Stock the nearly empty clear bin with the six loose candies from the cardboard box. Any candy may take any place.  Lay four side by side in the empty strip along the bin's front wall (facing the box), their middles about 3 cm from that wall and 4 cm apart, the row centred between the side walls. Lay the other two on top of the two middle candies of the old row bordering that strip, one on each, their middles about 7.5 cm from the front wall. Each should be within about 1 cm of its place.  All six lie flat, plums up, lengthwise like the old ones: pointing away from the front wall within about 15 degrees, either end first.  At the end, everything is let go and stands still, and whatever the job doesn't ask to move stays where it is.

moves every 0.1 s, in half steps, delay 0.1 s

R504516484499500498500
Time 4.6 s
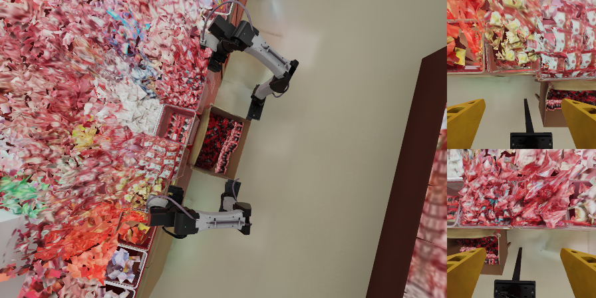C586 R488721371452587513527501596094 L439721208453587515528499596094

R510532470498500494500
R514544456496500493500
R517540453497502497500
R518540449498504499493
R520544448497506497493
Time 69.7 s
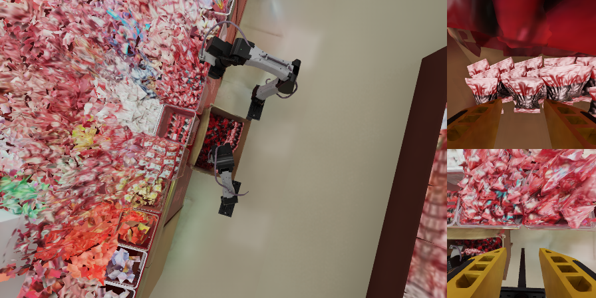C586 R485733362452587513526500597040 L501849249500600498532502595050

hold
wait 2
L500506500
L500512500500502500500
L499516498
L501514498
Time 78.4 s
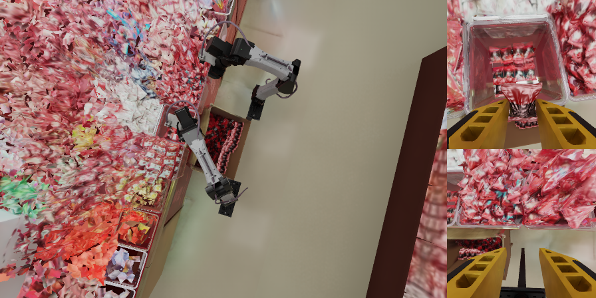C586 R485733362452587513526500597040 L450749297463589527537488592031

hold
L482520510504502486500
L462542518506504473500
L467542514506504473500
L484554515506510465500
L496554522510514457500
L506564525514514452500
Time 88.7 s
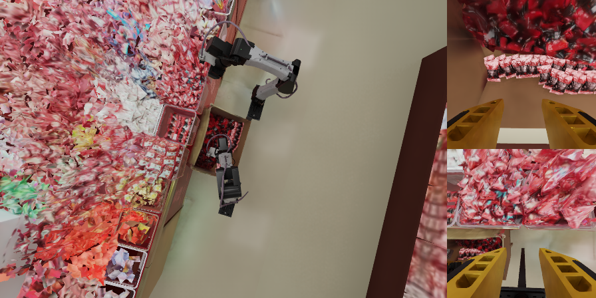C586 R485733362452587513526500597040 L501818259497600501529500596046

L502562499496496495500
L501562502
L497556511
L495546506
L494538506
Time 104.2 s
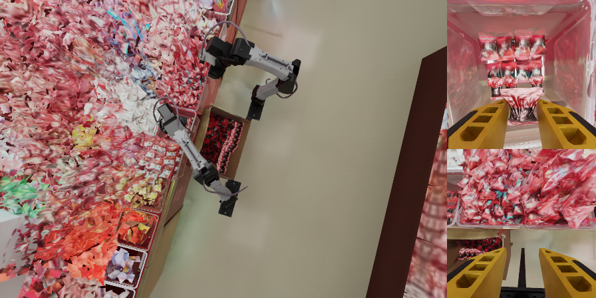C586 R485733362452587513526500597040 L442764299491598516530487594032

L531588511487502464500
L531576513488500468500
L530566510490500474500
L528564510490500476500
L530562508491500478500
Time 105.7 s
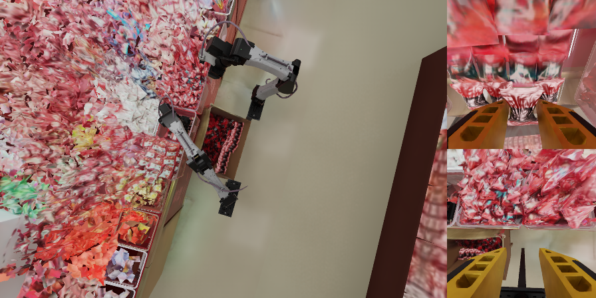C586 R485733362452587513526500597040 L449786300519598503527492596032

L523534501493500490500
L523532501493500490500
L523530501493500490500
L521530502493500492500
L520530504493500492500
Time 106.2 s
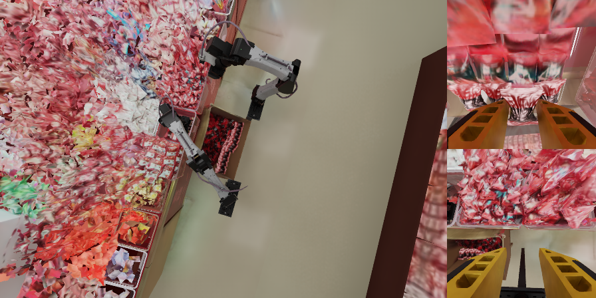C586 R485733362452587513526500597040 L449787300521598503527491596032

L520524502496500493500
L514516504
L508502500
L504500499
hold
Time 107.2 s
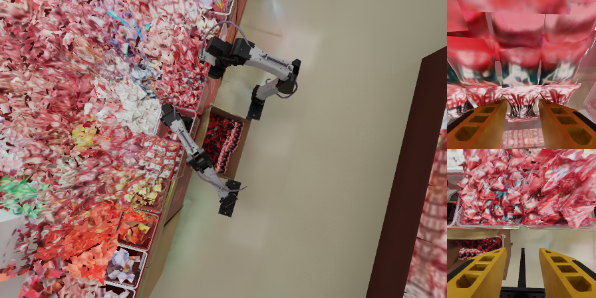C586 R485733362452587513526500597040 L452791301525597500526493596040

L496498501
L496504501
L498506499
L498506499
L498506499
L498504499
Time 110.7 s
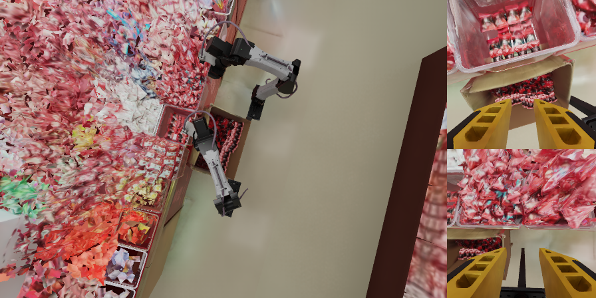C586 R485733362452587513526500597040 L471754285472592527552491585025

L547528456499526498495
L556544445496532495495
L545530461499526496495
L542532460499528496495
L543540457499530496495
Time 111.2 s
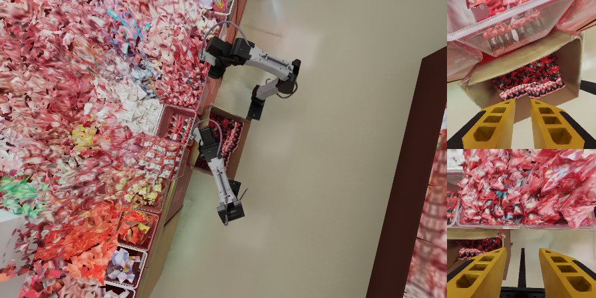C586 R485733362452587513526500597040 L478761277478594527561492579017

L551554447494534495495
L540538460497528497495
L538540461496530495495
L540546459496532495495
L544556451494536494495
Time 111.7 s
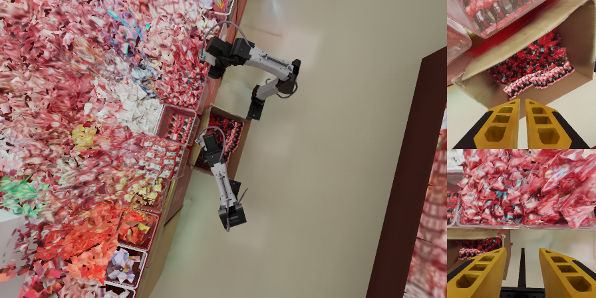C586 R485733362452587513526500597040 L485771269486596524573494568002

L544562451491540492500
L542564452489542493500
L537552457492538494500
L533554458489540493508
L533562458487544491500
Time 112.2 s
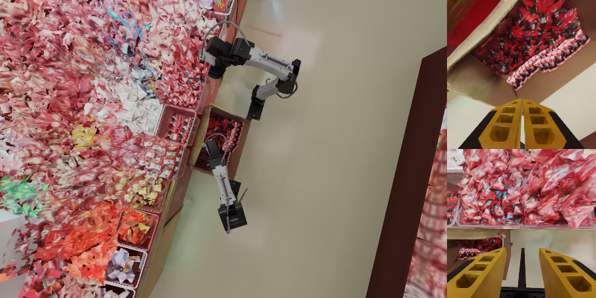C586 R485733362452587513526500597040 L491784260495599516585496552000

L527552466489536493500
L526560461483538493500
L524566461481542493500
L524578455475548493500
L523578453473550494500
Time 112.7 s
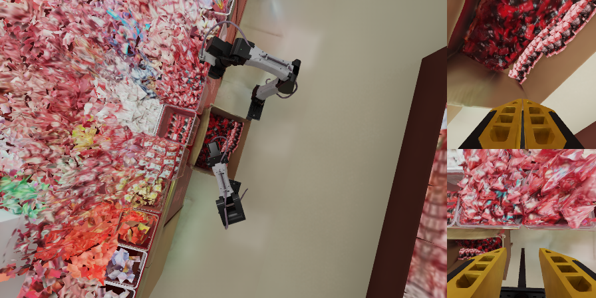C586 R485733362452587513526500597040 L495795254502600505595497532000

L518574457474550496500
L512572457472550498500
L509570455471550503500
L507570454472550504500
L502574453473550506500
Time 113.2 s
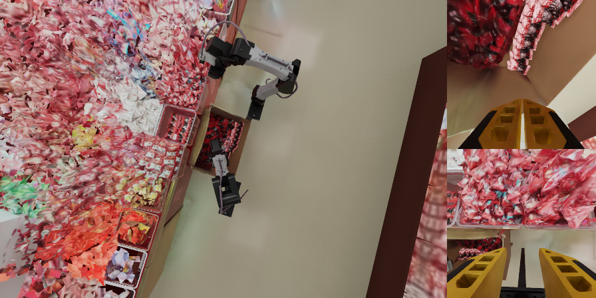C586 R485733362452587513526500597040 L498809248505599486600496507000

L499578448471548509500
L496556453477536507500
L494556454483530507500
L491562459488526508500
L497556455485522507500
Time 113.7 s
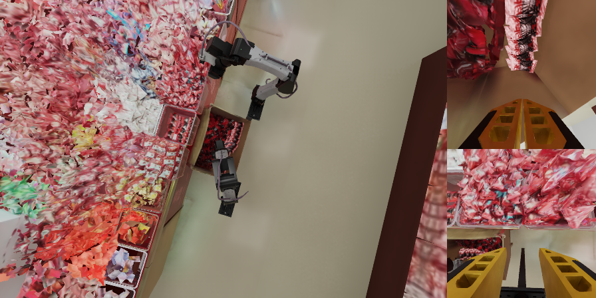C586 R485733362452587513526500597040 L498825243496596472598498482000

L497552449487518504500
L494548460492512502500
L495540462492510502500
L496534459492508502500
L494528466496506501500
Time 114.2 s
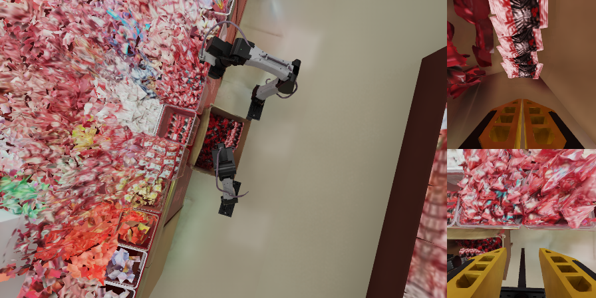C586 R485733362452587513526500597040 L497836238492594467597499474000

L494524466
L496518468
L494516468
L495514470
L493512471
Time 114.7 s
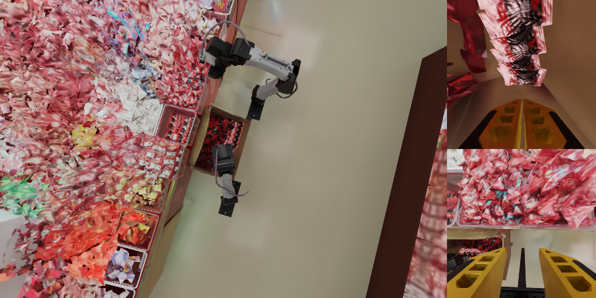C586 R485733362452587513526500597040 L497842236492594467596499472000

L495510470
L494512473
L494506475
L497500476
L496496480
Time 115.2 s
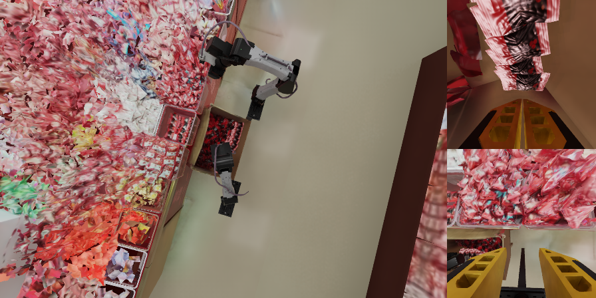C586 R485733362452587513526500597040 L497845235492594467596499472000

L497496482
L497496482
L497496482
L497496484
L498496492
hold
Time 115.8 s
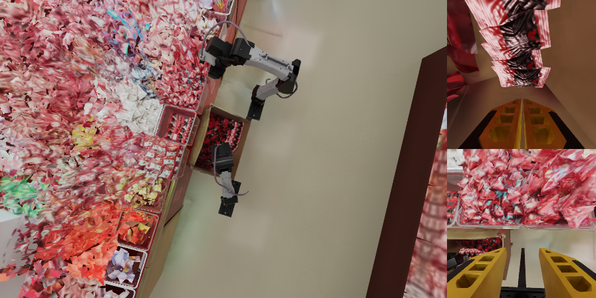C586 R485733362452587513526500597040 L497845233491594466596498472000

L497498503
hold
hold
L501498504
L501498504
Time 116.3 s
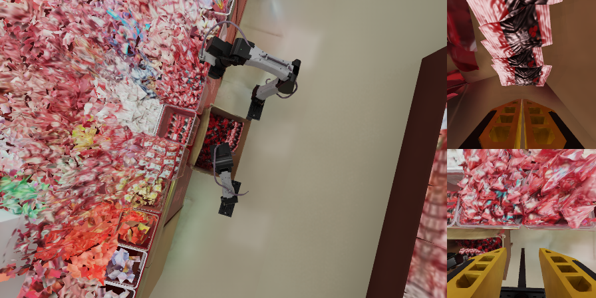C586 R485733362452587513526500597040 L496845232491593466596499472000

L499498504
L499498504
L499498504
L501498504
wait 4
L501508498
L501514496
L500518487
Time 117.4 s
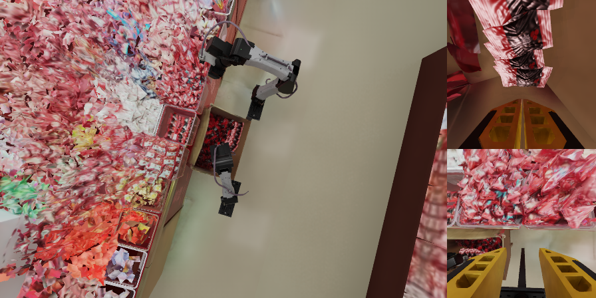C586 R485733362452587513526500597040 L496845234491594468596500472000

L503522476
L504524472491500499500
L505524467489500499500
L502524474491500499500
L501524477491500499500
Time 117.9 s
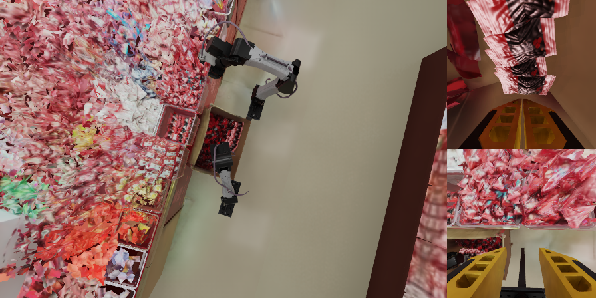C586 R485733362452587513526500597040 L496847234490595470596501472000

L502524479491500499500
L502522480493500498500
L502518487494500500500
L501514491494500500500
L503514497
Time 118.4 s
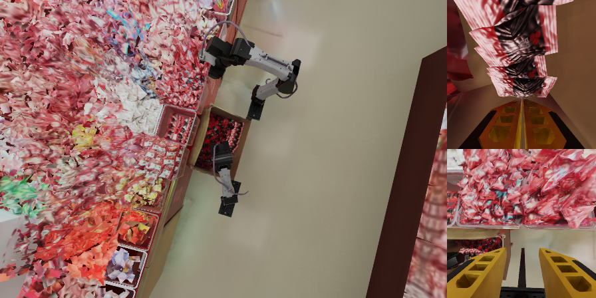C586 R485733362452587513526500597040 L496849232491594468596500471000

L504514505
L507512517
L511512528
L514514538
L515514541
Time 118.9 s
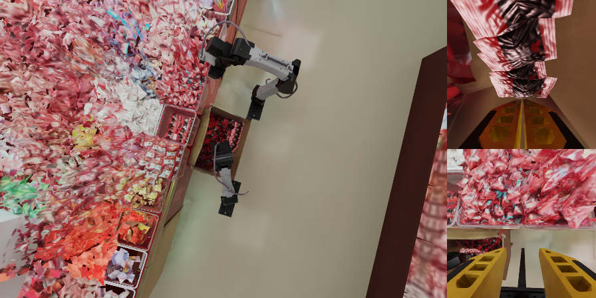C586 R485733362452587513526500597040 L497849234490594467596500471000

L517516541
L518516538
L516516524
L513498515511496495514
L511482507522496489506
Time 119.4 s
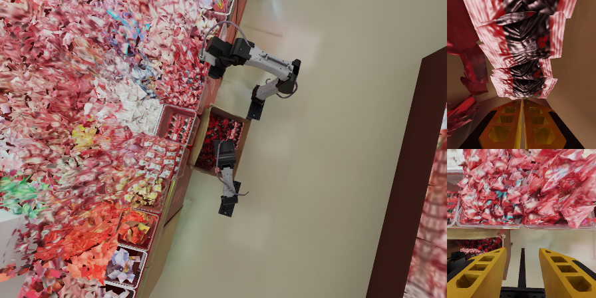C586 R485733362452587513526500597040 L498849242488594468595502470003

L511476507531496486511
L510478512535498483510
L509486503534500481523
L511490495531502480516
L512494492520478483509
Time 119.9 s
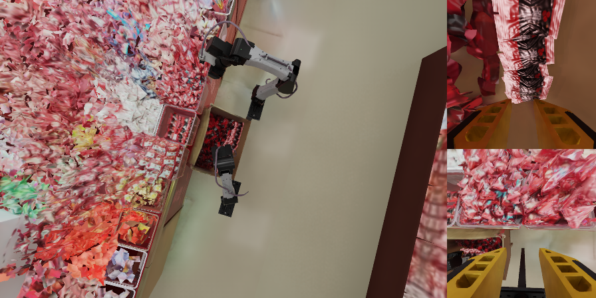C586 R485733362452587513526500597040 L498846245493600493596505473029

L511498495509452489500
L513500500503416491505
L509500503504388493500
L507500504503368495505
L505500503503356495500
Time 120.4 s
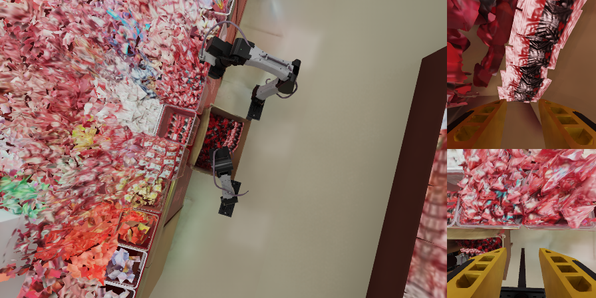C586 R485733362452587513526500597040 L499845244498600498599503511039

L505500503503352497505
L505500503503352497500
L505500503501366496500
L504500501501380496500
L502500501501418496500
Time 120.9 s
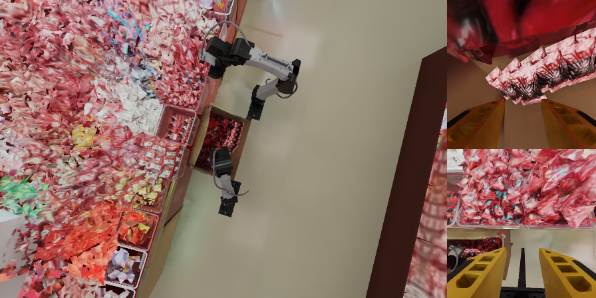C586 R485733362452587513526500597040 L499845244498600498559502581044

L502500499501450496500
L502502501501474498500
L502502501499484498500
L504502499499490496500
L504502499499494496500
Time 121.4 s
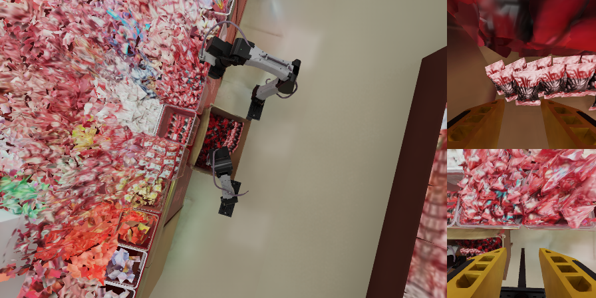C586 R485733362452587513526500597040 L499845244498600499535502594044

L503502497
L503502497
hold
hold
L501502496
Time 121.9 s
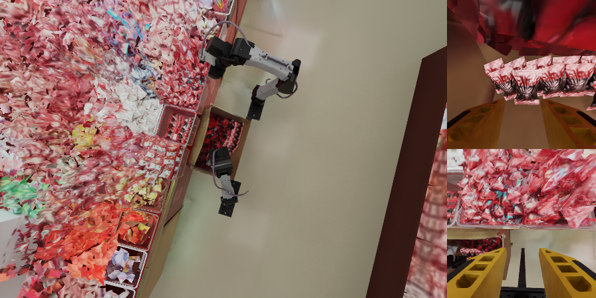C586 R485733362452587513526500597040 L499845244499600499533501594044

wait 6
L500508500
L499512502
L497516505
L496518514
L496518520
L496518520
L497514518
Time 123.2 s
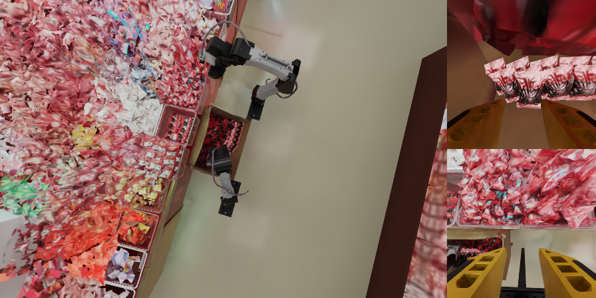C586 R485733362452587513526500597040 L499848243500600496533503594044

L496508516
L498506515
L496504516
L496504516
L496504516
L498504513
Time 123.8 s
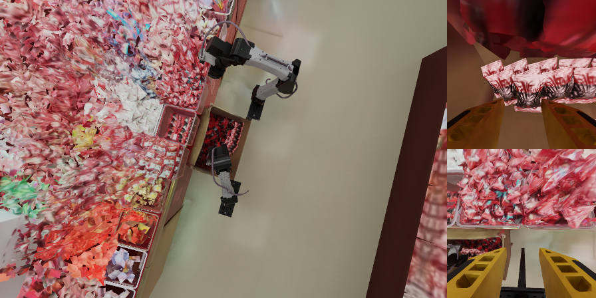C586 R485733362452587513526500597040 L499849244500600496533503594044

L500502506
hold
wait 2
L501504504
L500508506
L500512506
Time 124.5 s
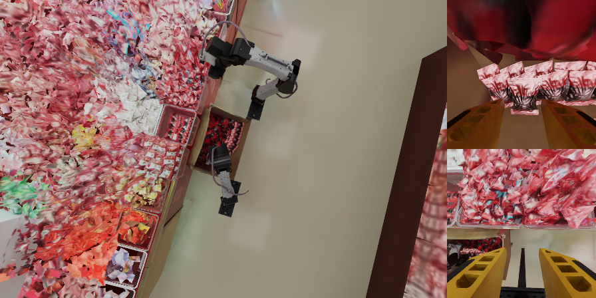C586 R485733362452587513526500597040 L499850246500600498533502594044

L501514504
L502512499
L502512499
L502510499
L501508502
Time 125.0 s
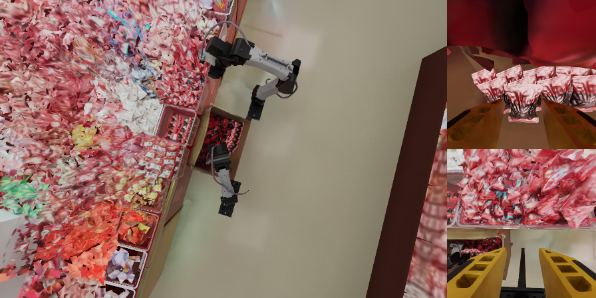C586 R485733362452587513526500597040 L499852246500600498533502594044

hold
hold
hold
L501500502500502500495
L500500500500502500495
L502500499500502500495
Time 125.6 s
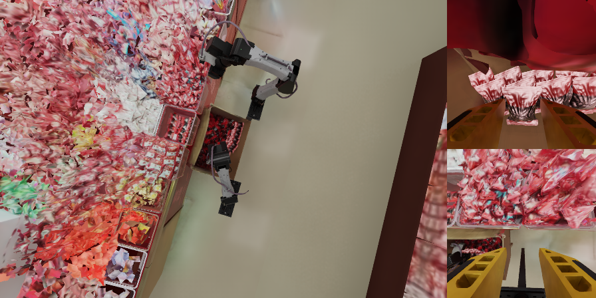C586 R485733362452587513526500597040 L499853246500600498533502594042

L501500498500502500495
L501500496500500500495
L501500496498500501495
L501500496498500501495
L501500496498500501495
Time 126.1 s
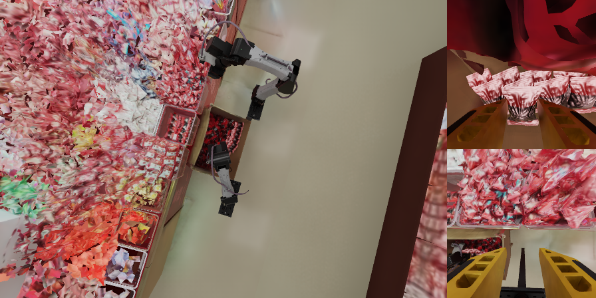C586 R485733362452587513526500597040 L499853247501600499533501594034

L498500494498500501495
L499500496498500501495
L500500494498500501508
L501500496
L499500496
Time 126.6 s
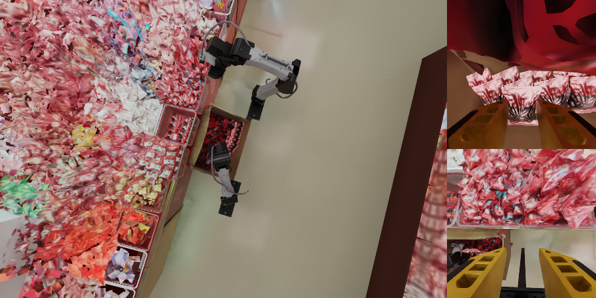C586 R485733362452587513526500597040 L499853247501600499533501594031

L499500496
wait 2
L498476499501498502500
L498452499501496504500
L494422506504494505500
L491404519509492508500
L489394531514492510500
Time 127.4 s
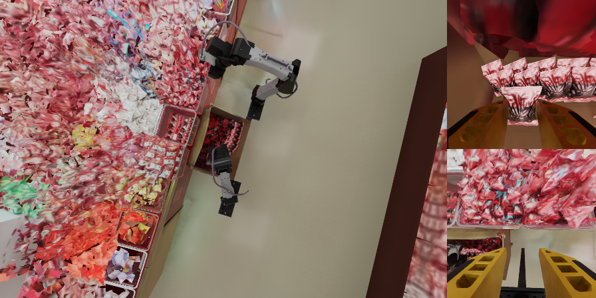C586 R485733362452587513526500597040 L499846245501600496532504595031

L489390531514492512500
L490384530514494512500
L492380534515496514500
L491376538517498516500
L489372545520500517500
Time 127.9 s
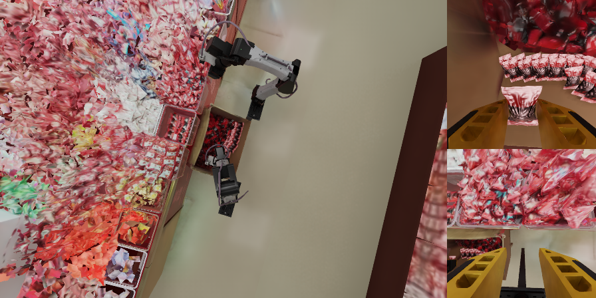C586 R485733362452587513526500597040 L498823246496600497530504595031

L483366562524500518500
L481362569527502519500
L476360570527502519500
L471360570527504519500
L463360576525508520500
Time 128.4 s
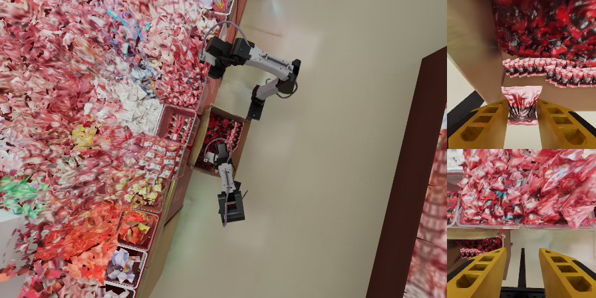C586 R485733362452587513526500597040 L496798252487599504532501595031

L460362579525512520500
L450366582525514520500
L442366583523516520500
L432370584521518521500
L430378586519520519500
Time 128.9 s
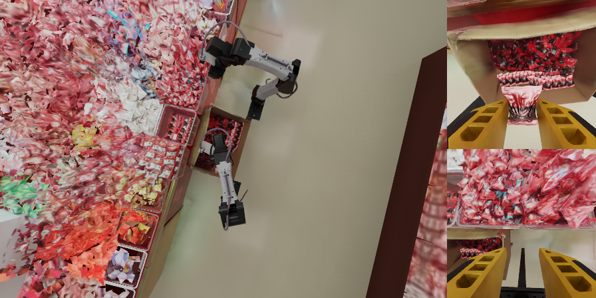C586 R485733362452587513526500597040 L490776265480597514538494592031

L425392582514518519500
L420398579514516519500
L419418569513508515500
L423434557510502514500
L429448547507500510500
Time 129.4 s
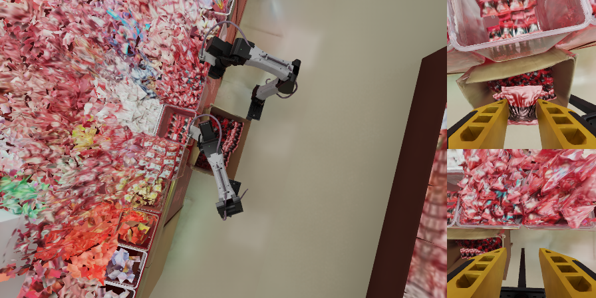C586 R485733362452587513526500597040 L474756283472592526546489588031

L428458543507494510500
L428462539509490508500
L434468531507490508500
L450472522506492506500
L457474517506492506500
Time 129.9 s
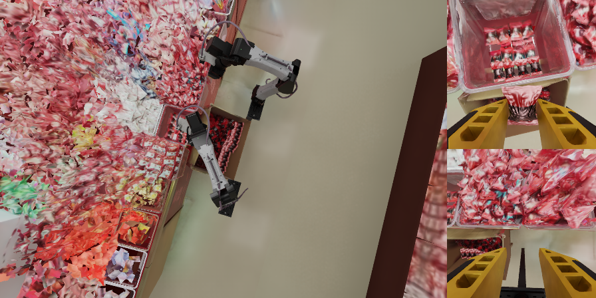C586 R485733362452587513526500597040 L462752291468591527543489590031

L460474514506492506500
L460476514506492506500
L466478511506492505500
L469478508506492505500
L471476507506492505500
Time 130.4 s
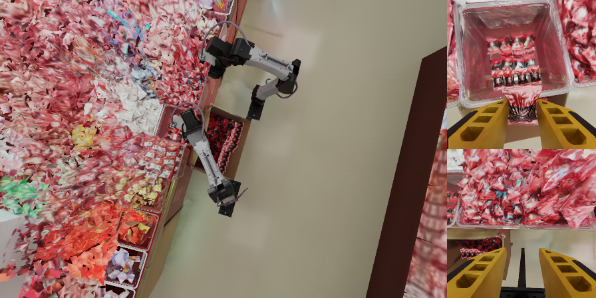C586 R485733362452587513526500597040 L456752295466590526540489591031

L471476507506492505500
L471476509506492506500
L475478506506492505500
L480478504506494505500
L484478501506494505500
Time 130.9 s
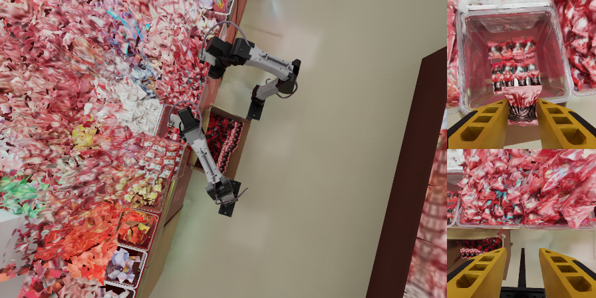C586 R485733362452587513526500597040 L453751296465590525538489592031

L485478500506494505500
L486478502506494505500
L486478502506494505500
L489482499505496503500
L493490498
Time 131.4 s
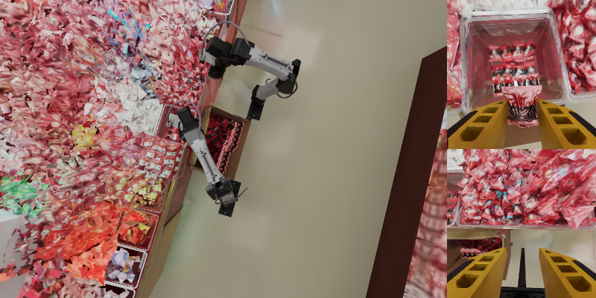C586 R485733362452587513526500597040 L451750297463589526537488592031

L498494499
L500494500
L500494500
L500496500
L502496499
L502496499
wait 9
L479518506498500488500
L458536513495502478500
L456546520495502476500
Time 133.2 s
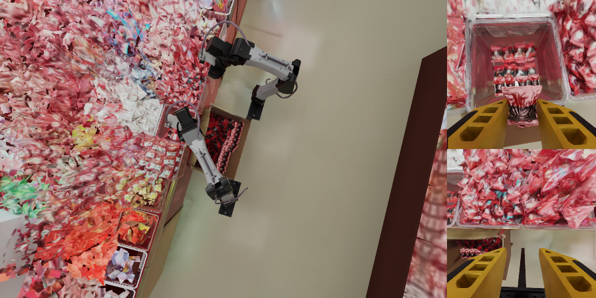C586 R485733362452587513526500597040 L449748296464589526535487593032

L467584523488506468500
L481598527486508462500
L487580525491508469500
L493586523489506472500
L498590521487504473500
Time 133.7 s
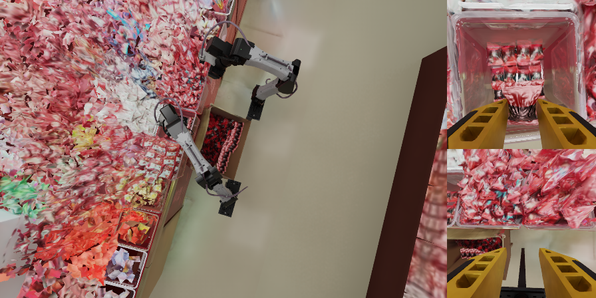C586 R485733362452587513526500597040 L441759298479596519531488594032

L499598525485504473500
L502606520482502474500
L503600518483502480500
L505590515487502485500
L507564510493502490500
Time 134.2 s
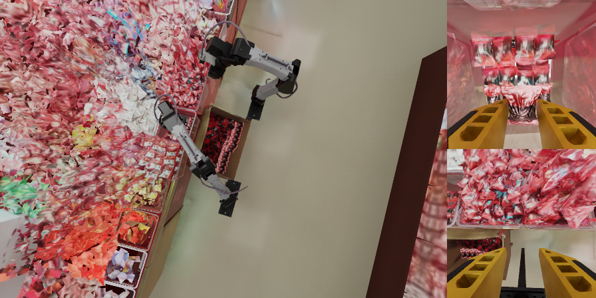C586 R485733362452587513526500597040 L440773301491599509530494595032

L511558507493502490500
L511558509493502492500
L511562509493502492500
L511564509493500492500
L512564507493500490500
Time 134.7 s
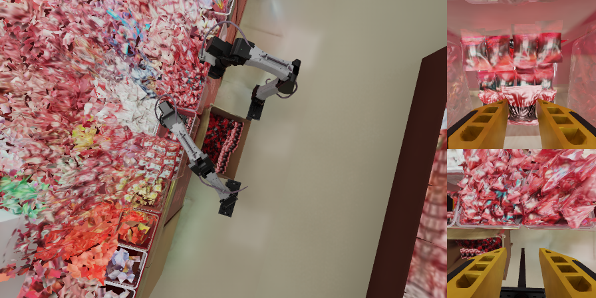C586 R485733362452587513526500597040 L439778302492599507530496595032

L516568504491500490500
L516566504493500490500
L518564503493500490500
L521566500490502488500
L521566500490502488500
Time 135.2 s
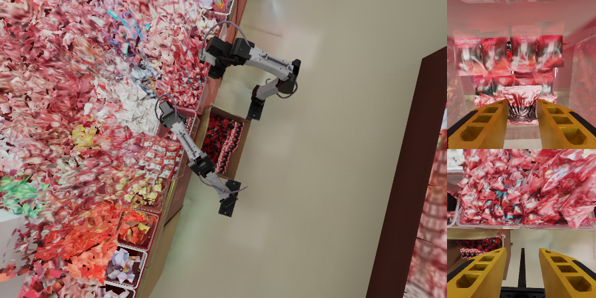C586 R485733362452587513526500597040 L439781303492599507529495596032

L521566500490502488500
L521564500490502488500
L523558499490502488500
L521556500493502490500
L521552500493502490500
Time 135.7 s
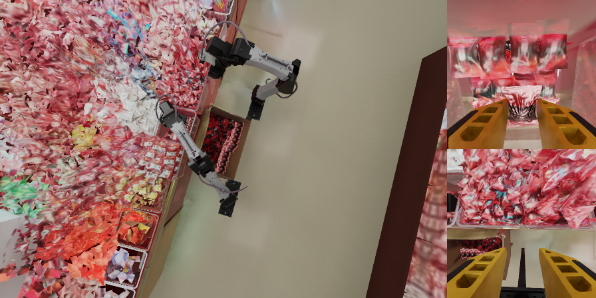C586 R485733362452587513526500597040 L438783303492600506529496596032

L522550497493502490500
L520538498493502492500
L515526502496500495500
L507514504
L502504501
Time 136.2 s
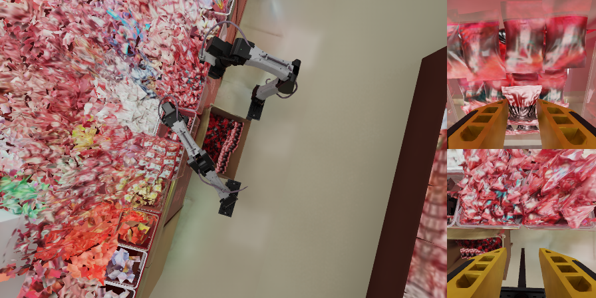C586 R485733362452587513526500597040 L441788302496600503530498596032

hold
hold
hold
L498498499500500500514
L498496499500500500508
